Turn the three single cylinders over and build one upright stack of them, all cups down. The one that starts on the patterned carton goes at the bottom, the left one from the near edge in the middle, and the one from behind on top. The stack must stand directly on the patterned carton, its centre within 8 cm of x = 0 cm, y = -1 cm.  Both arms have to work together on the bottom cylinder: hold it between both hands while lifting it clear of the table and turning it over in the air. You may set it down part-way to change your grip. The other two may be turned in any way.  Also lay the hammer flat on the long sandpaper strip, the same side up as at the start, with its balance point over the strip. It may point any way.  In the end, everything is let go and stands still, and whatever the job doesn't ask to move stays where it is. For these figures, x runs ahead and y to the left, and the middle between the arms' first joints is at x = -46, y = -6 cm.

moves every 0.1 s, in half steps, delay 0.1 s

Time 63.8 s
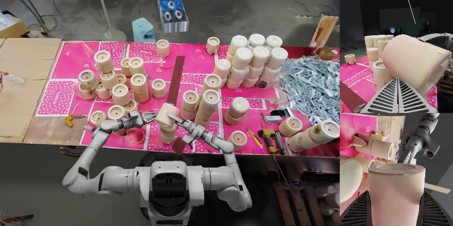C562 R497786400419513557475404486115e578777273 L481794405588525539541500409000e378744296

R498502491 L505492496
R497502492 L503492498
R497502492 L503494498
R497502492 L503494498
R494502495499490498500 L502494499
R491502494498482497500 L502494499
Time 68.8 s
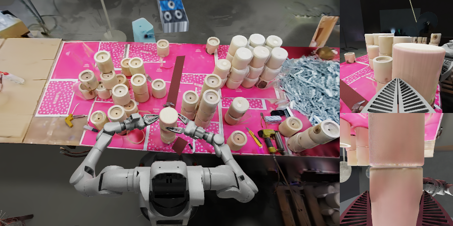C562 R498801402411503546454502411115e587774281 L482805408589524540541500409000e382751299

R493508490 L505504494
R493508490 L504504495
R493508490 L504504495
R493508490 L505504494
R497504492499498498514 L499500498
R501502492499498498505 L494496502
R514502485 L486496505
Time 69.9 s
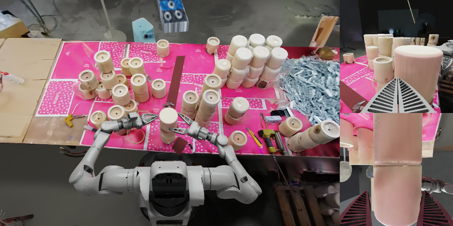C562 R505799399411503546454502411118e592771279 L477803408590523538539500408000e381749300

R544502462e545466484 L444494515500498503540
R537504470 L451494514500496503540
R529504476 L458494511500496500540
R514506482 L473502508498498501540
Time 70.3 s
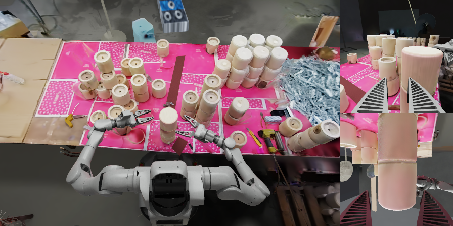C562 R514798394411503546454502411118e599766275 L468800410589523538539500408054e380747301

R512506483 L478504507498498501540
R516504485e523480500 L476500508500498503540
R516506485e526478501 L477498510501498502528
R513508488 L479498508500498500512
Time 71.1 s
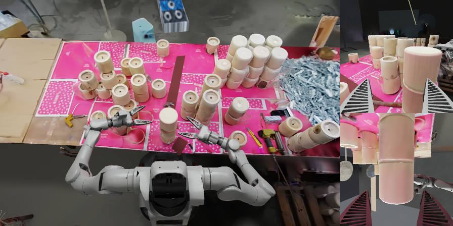C562 R519797391411503545455502411118e604761274 L463800410590523538539499408119e379745301

R507506490e518484504 L484498509e492484506
R502508493 L489500508e492484506
R500506497 L489504508
R499506496 L490502507
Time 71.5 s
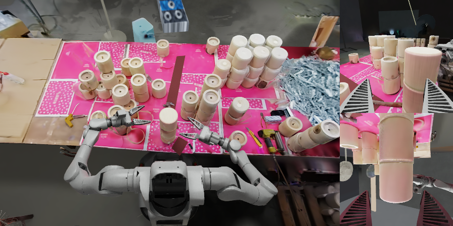C562 R521797390411504545455502411118e606759274 L462799410590523538539500408119e378744302

R499506496 L492504506
R499506496 L492504506
R499504496 L494504505
L497502502
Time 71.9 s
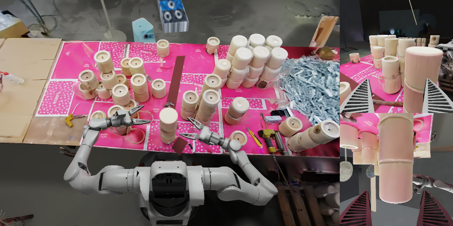C562 R521798390411504545455502411118e606759274 L461799411589523538540500408119e378743302

hold
hold
hold
hold
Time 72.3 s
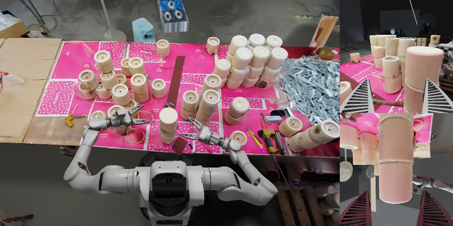C562 R521798390411504545455502411118e606759274 L461799411589523539540500408119e378743302

hold
hold
hold
hold
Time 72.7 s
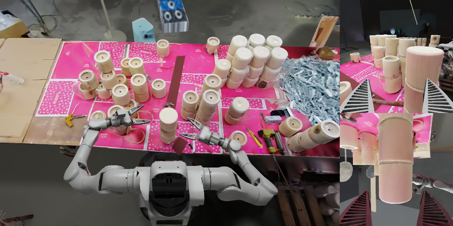C562 R521798390411504545455502411118e606759274 L461799411589523539540500408119e378743302

hold
hold
hold
hold
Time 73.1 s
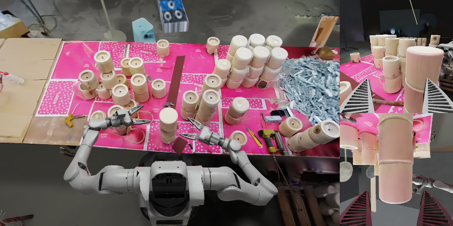C562 R521798390411504545455502411118e606759274 L461799411589523539540500408119e378743302

done
